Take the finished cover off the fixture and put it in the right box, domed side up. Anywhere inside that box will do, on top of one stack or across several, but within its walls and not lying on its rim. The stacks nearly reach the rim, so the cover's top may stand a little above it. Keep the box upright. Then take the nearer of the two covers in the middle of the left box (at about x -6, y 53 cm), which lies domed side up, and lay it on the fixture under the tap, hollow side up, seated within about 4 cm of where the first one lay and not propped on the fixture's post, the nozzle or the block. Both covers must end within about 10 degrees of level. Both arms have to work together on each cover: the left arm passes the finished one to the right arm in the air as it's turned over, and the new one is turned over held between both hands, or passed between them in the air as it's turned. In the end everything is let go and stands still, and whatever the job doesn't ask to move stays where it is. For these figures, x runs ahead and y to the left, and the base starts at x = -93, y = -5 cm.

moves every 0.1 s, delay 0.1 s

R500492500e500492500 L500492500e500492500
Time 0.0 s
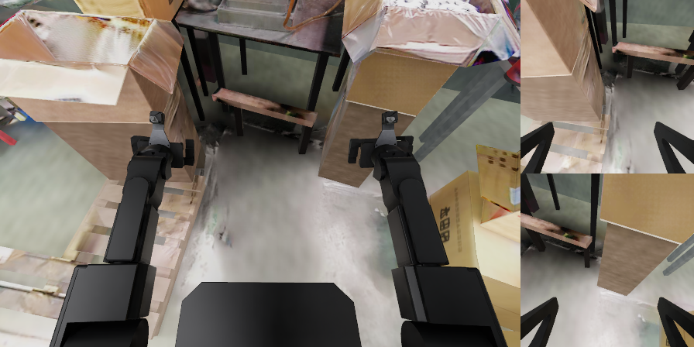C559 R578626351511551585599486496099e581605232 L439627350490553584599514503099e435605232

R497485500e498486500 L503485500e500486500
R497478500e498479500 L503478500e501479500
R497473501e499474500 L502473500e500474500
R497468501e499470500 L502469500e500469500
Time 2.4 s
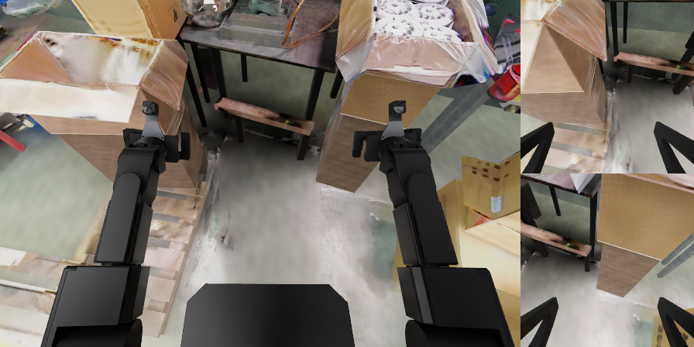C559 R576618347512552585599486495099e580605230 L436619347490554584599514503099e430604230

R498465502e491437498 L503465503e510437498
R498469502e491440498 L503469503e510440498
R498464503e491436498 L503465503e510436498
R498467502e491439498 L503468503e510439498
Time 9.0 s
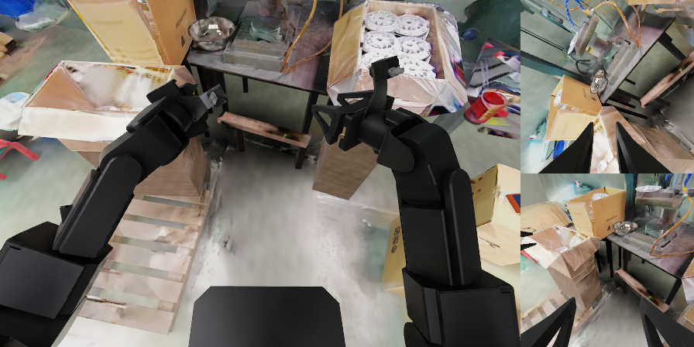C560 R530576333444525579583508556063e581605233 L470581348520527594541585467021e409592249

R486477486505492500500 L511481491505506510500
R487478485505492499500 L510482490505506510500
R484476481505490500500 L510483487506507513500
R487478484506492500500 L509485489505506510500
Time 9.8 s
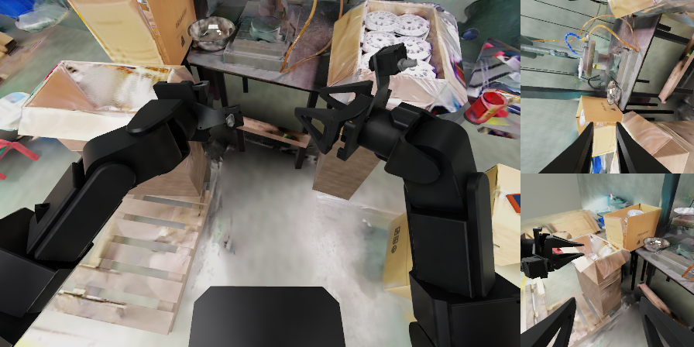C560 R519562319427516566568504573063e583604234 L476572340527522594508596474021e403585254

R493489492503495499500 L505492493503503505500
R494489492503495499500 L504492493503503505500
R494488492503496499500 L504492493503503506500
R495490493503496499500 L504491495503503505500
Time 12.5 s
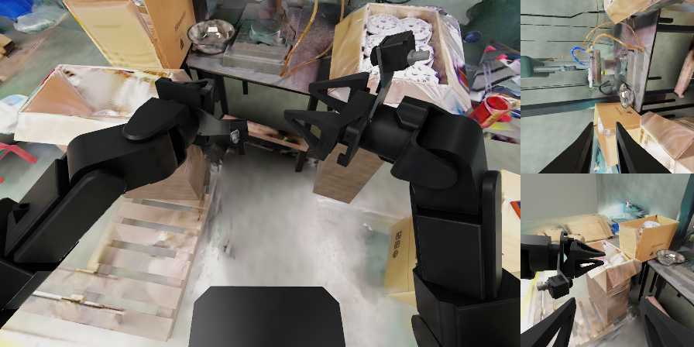C561 R512557315420512558559501581063e583605240 L477570337531521593494598480022e397582259

B520501500
B520501500
B520501500
B520501500
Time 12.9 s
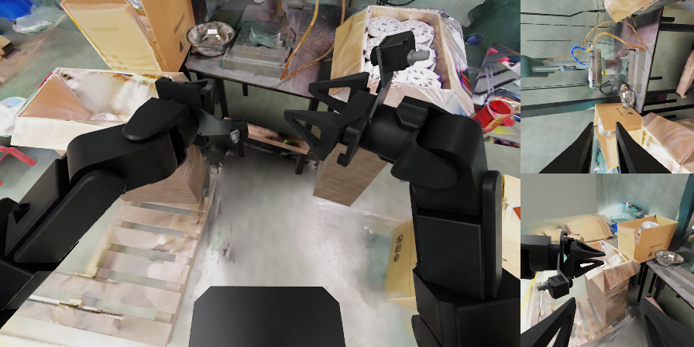C560 R512558314420512559559501580063e583605239 L478570337531521593494598480022e398583259

B520501500
B520501500
B520501500
B520501500
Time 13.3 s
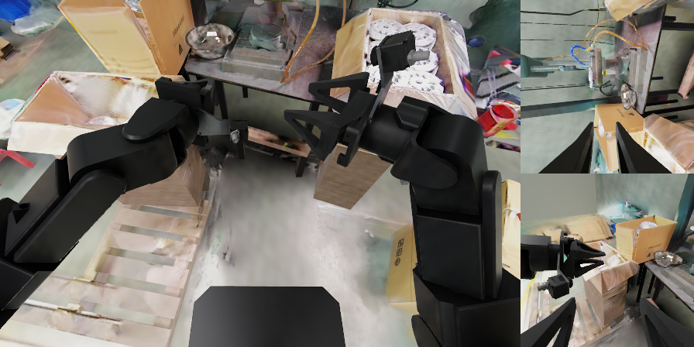C560 R514557316420512559559501581063e585604240 L479569338531521593494598480022e399582260

B520501500
B521502500
B521502500
B521502500
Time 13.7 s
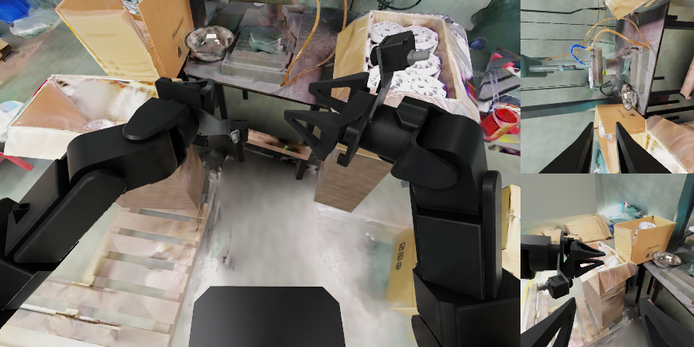C560 R513557311419512557557501582063e585604238 L478570333529521594494598480022e399582253

B520502500
B520501500
B520501500
B520501500
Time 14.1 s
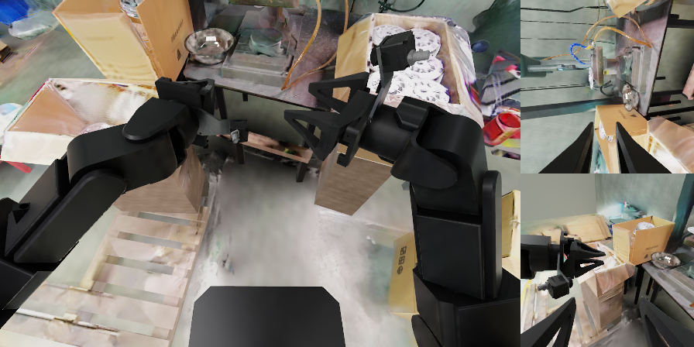C560 R513556314420512558559501581063e584603239 L479569336530521593494598480022e399581257

B520501500
B520501500
B520501500
B520501500
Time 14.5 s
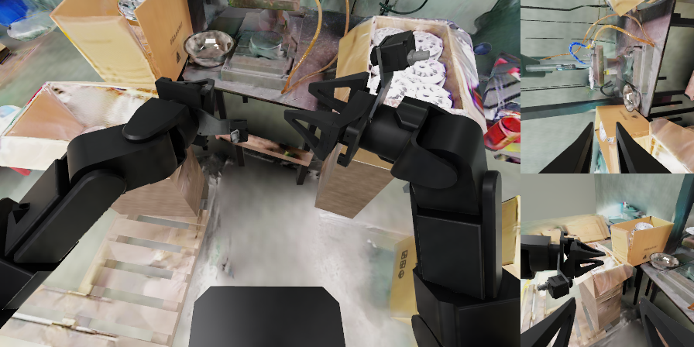C560 R514556315420512559559501581063e585604240 L479569338531521593494598480022e399581259

B520502500
B520502500
B520502500
B520501500
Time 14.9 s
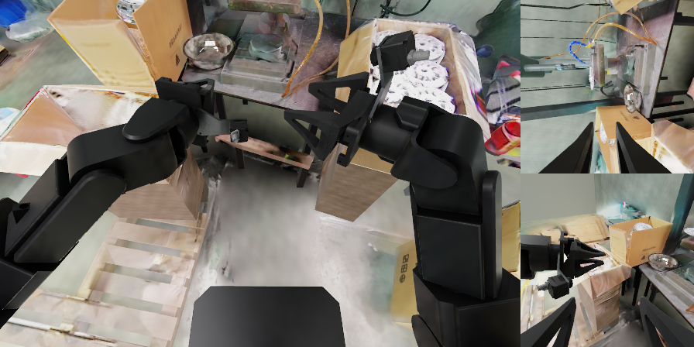C560 R515561316420512558559501581063e586608241 L480573338530521593494598480022e400585260

B520501500
B520501500
B521501500
B521501500
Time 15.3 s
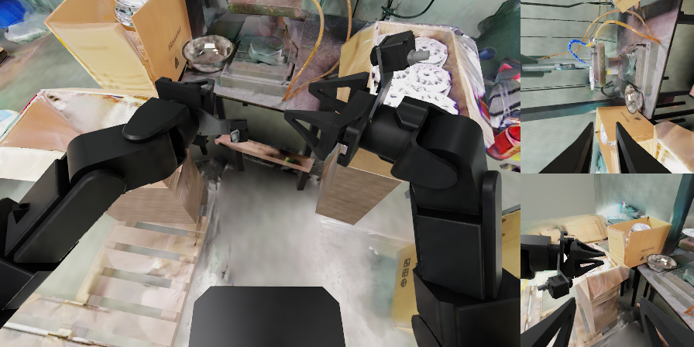C559 R514553316420512558559501581063e585600242 L479566339530521593494598480022e399578260

B521501500
B520502500
B520502500
B520502500
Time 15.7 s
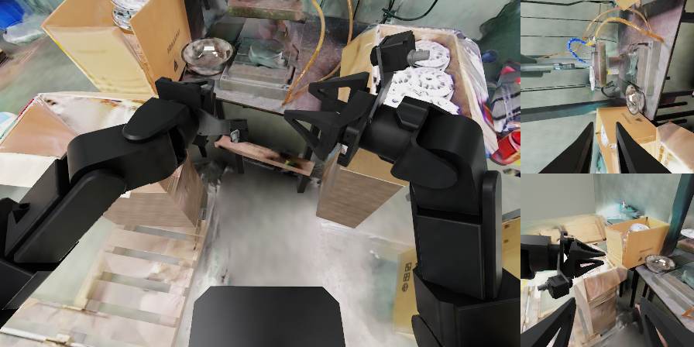C559 R512558317419512558558501581063e583605242 L477570339530521593494598480022e398582260

B520501500
B520501500
B520501500
B520501500
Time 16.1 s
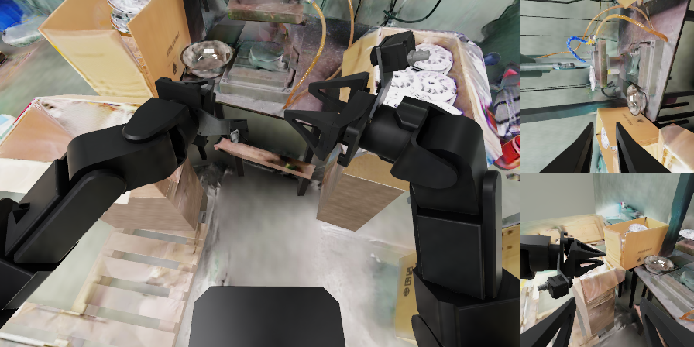C560 R511555311419512557558501582063e583602236 L477567333529521593494598480022e398580253

B520501500
B520501500
B520502500
B520502500
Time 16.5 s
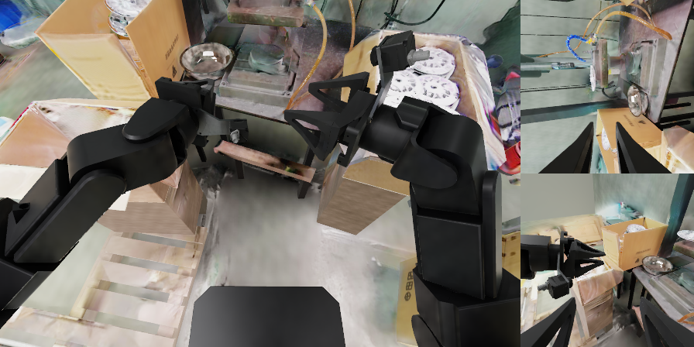C561 R514557313419512558558501581063e586604238 L480570335530521593494598480022e400582256

B520502500
B520501500
B520501500
B520501500
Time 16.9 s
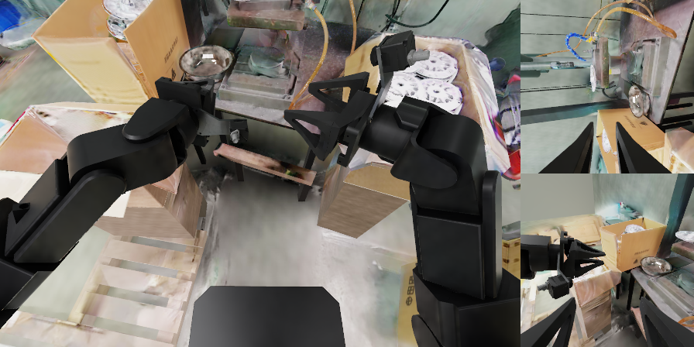C559 R512556315419512558558501581063e584604240 L478569337530521593494598480022e399581258

B520501500
B521501500
B521501500
B521502500
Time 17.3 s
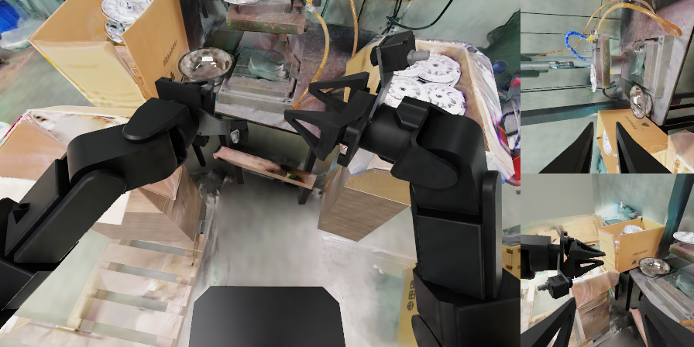C560 R515559313420512558559501581063e586607238 L480572336531521593494598480022e400584257

B520502500
B520502500
B520502500
B520501500
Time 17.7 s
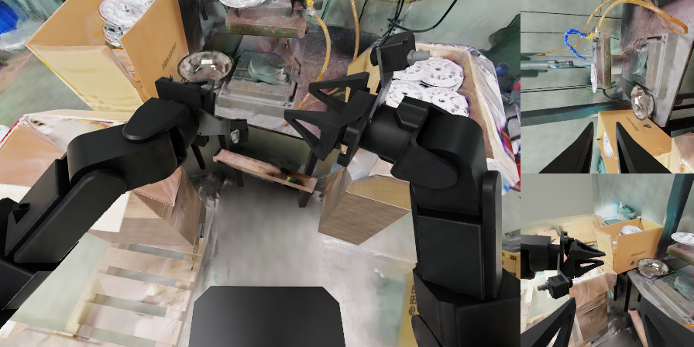C560 R515557315420512558559501581063e586604240 L480570337530521593494598480022e401582258

B520501500
B520501500
B520501500
B520501500
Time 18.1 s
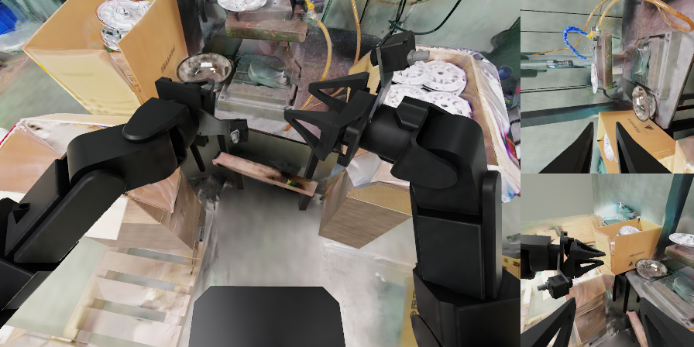C560 R511560316420512558559501581063e582607241 L476572339530521593494598480022e397585260

B520501500
B520501500
B520502500
B520502500
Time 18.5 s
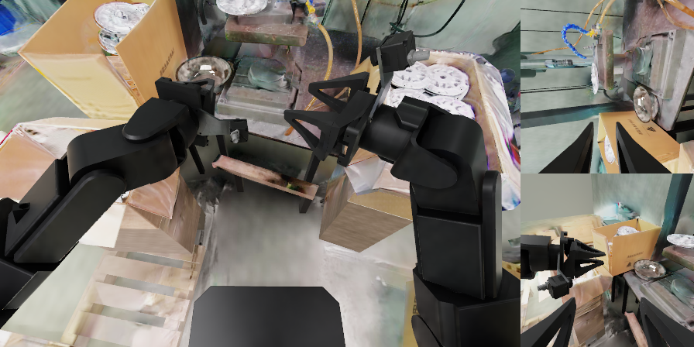C560 R512556313419512558558501581063e583603238 L477568335530521593494598480022e398580256

B520502500
B520502500
B520501500
B521501500
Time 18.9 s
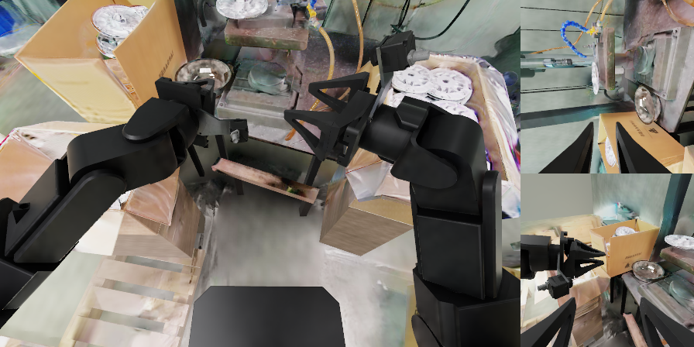C559 R514559317419512557558501582063e586606243 L479571339529521593494598480022e400583259

B521501500
B521501500
B520501500
B520501500
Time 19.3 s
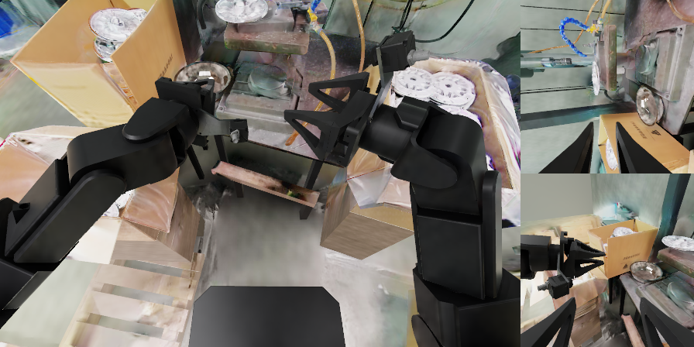C559 R510555317420512559560501580063e580602241 L476568340532521593494598480022e395580262

B520501500
B520502500
B520502500
B520502500
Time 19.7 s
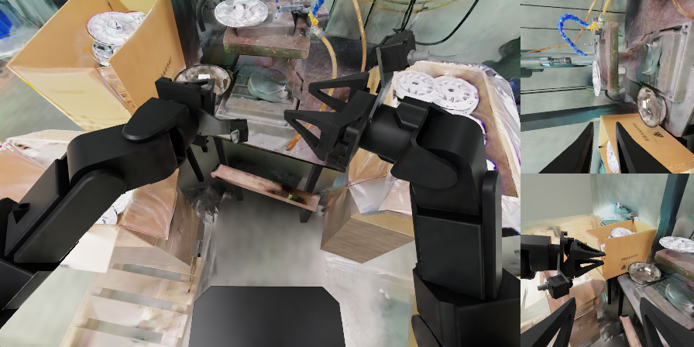C559 R513556317419512557558501582063e585603243 L478569339529521593494598480022e400581259

B520502500
B520501500
B520501500
B520501500
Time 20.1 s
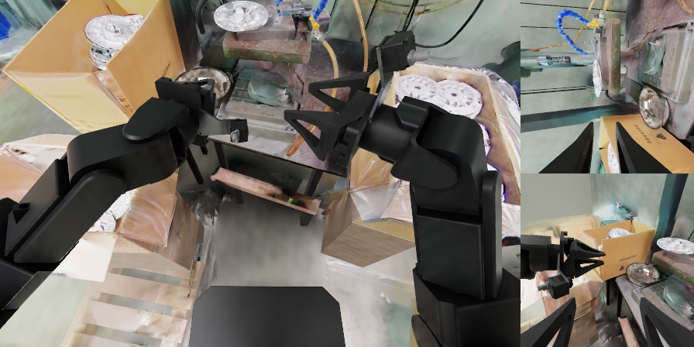C559 R514556315420512558559501581063e586603241 L480569338530521593494598480022e400581259

B520501500
B520501500
B520501500
B520501500
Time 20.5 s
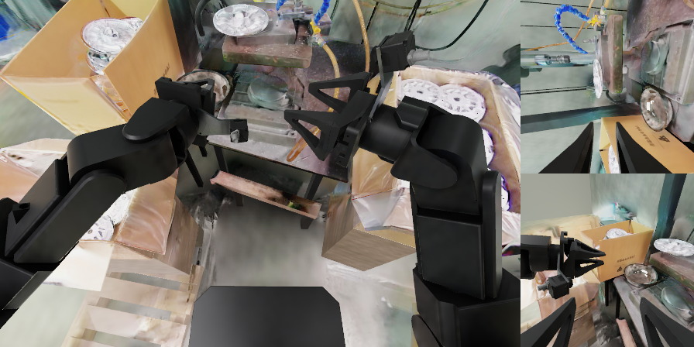C559 R514557317420512558559501581063e585605242 L479570339530521593494598480022e400582260

B520502500
B520502500
B520502500
B521502500
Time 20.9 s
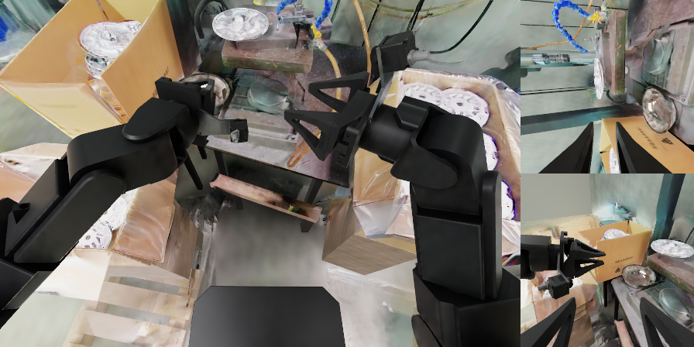C560 R511556316419512558558501581063e582603241 L476568338530521593494598480022e397580259

B521501500
B521501500
B520501500
B520501500
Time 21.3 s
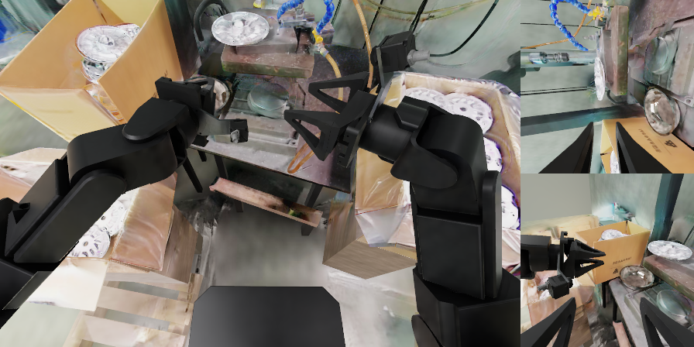C559 R514557314420512558559501581063e585604239 L479569336530521593494598480022e400581257

B520501500
B520501500
B520501500
B520502500
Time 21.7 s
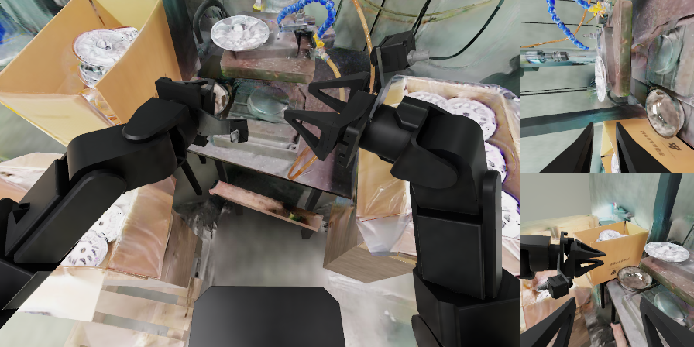C560 R514558315420512558559501581063e585605240 L479570337530521593494598480022e400582258

B520502500
B520502500
B520502500
B520501500
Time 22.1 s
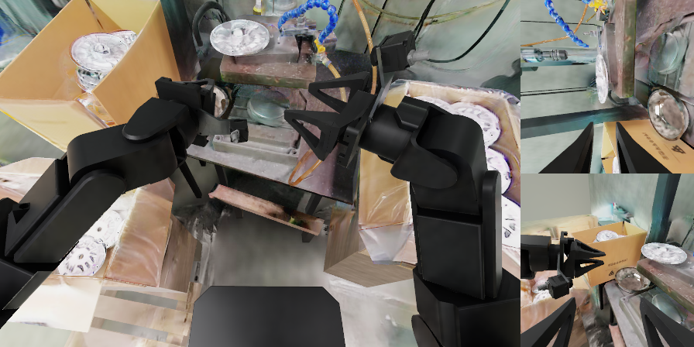C560 R513558314420512558559501581063e584605239 L479570337531521593494598480022e399583258

B520501500
B520501500
B520501500
B520501500
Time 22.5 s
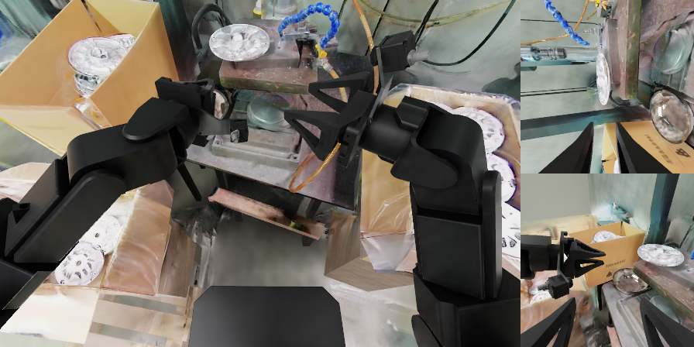C559 R514552313419512557558501582063e586599239 L479564335529521593494598480022e400576256

B520501500
B520501500
B521502500
B521502500
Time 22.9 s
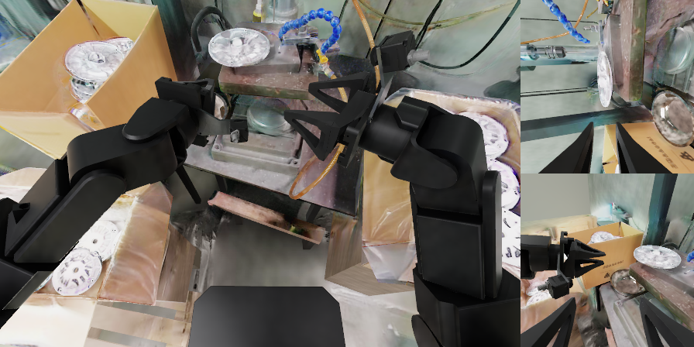C559 R510557314419512557558501582063e582604240 L476570336529521593494598480022e397582256

B521502500
B520502500
B520501500
B515501500
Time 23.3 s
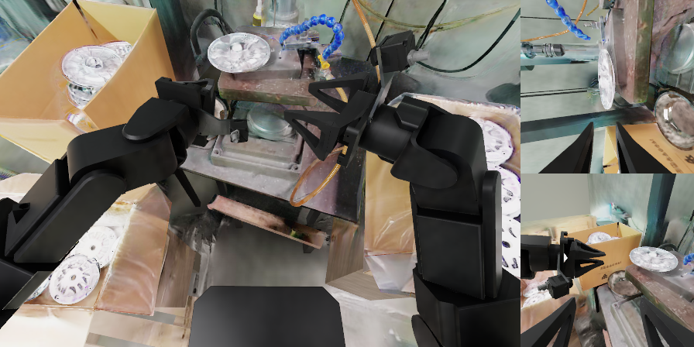C560 R511557315420512558559501581063e582604240 L476569337530521593494598480022e396581258

B510501500
B506501500
hold
hold
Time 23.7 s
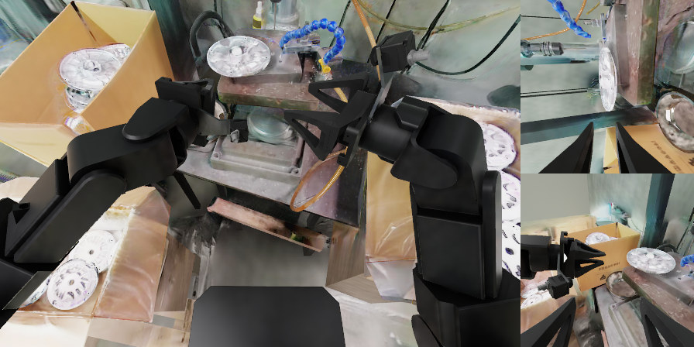C560 R511558313420512558559501581063e583606238 L477571335530521593494598480022e397583256

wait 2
L501506510506499498500
L502511519510499497500
L503528519504499498500
L503529511500499499500
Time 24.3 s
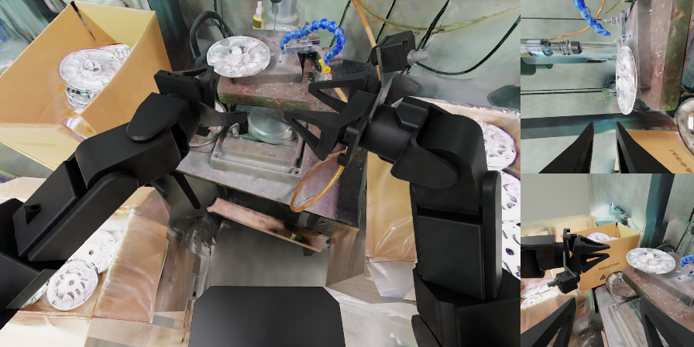C560 R511558313420512558559501581063e583606238 L477569341530506595497600495022e398584256

L504520509499500499500
L504513510
L505513510499500499500
L505508509
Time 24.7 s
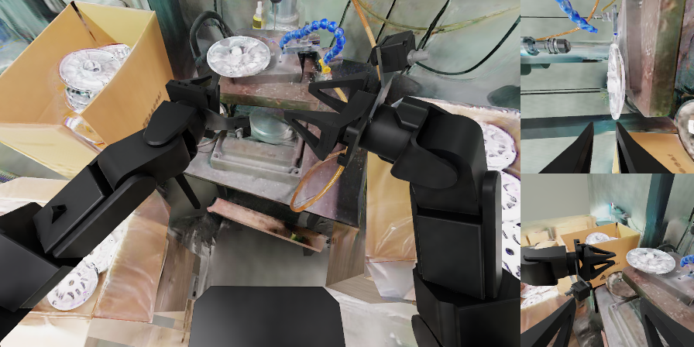C560 R511558313420512558559501581063e583606238 L478574344531505595498600496022e400585255

L504507508500499499500
L504505508
L505505509
L505503510501500499500
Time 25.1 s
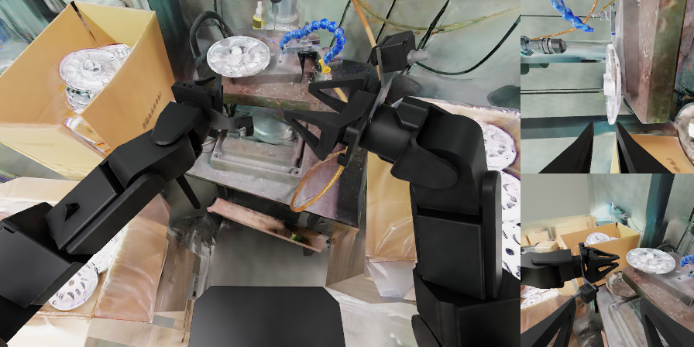C560 R511558313420512558559501581063e583606238 L479576346530504595498600496022e402586256

L504501507
L503502503
L503501502
L502500502
